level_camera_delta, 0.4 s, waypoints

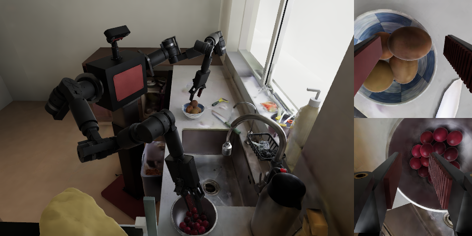R 64 695 445, 27 94 -21, -78 34 53, 31. L 121 707 1277, -19 96 22, 72 -2 70, 70. Camera 824, 0 57 82, 100 0 0

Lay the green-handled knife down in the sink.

R500499500501500501502 L501496499499500500492
